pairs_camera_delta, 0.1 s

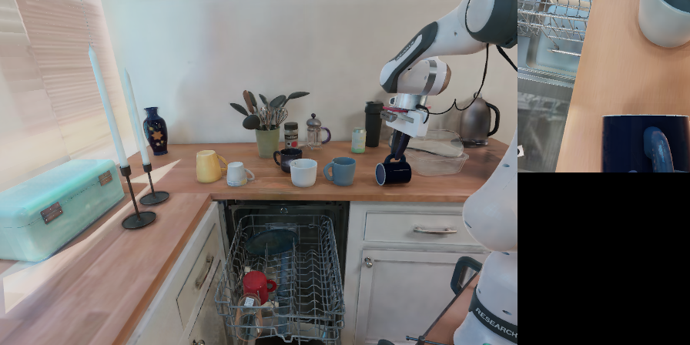R 490 -64 992, -9 93 36, -5 -37 93, 22. Camera 473, -6 -92 -39

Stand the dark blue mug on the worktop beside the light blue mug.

position x=+3 y=-1 z=+5 rotation rx=+0.1 ry=-6.4 rz=+19.0 grip=-1
